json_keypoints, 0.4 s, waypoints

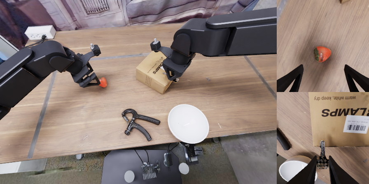R 498 -98 130, -1 2 -100, 79 -62 -2, 22. L 526 214 84, 22 -35 -91, -84 -54 1, 76. Base. Camera 218 28 501, 49 0 -87, 1 -100 0
{"right": {"points": [499.3, -100.0, 249.9, 481.5, -85.0, 130.2, 514.8, -111.2, 129.5]}, "left": {"points": [500.2, 256.2, 193.6, 485.6, 188.6, 84.5, 566.5, 240.1, 83.9]}, "base": [0.0, 0.0, 0.000]}

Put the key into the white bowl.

{"right": {"points": [435.6, -124.3, 247.1, 425.1, -121.9, 127.1, 444.7, -125.7, 127.0]}, "left": {"points": [508.7, 255.2, 172.9, 496.1, 189.6, 62.5, 575.9, 241.4, 63.6]}}
